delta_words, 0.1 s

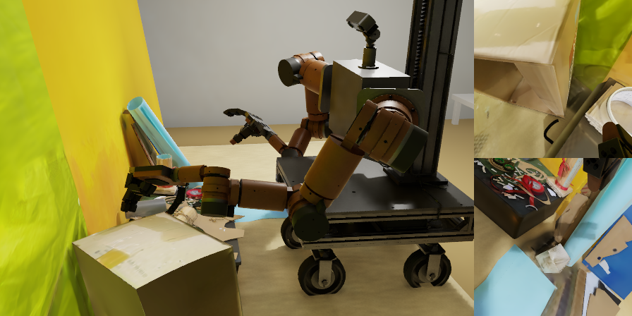R -15 722 2282, -78 62 -8, 10 -1 -100, 150, tips -94 -46 167, -184 -207 115, -160 -231 112, -37 -91 42, -19 -109 35. L -278 738 1492, -8 94 -33, -100 -8 0, 109, tips -95 60 159, -147 176 146, -122 196 144, -37 91 43, -19 109 34. Camera 911, 0 34 94, 100 0 0

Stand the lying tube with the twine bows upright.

Ri500500501m500500500r500500500l500500499 L right 2 up 5 tipaway 0 close 1t501500500i499501499m500500500r500500500l500500500
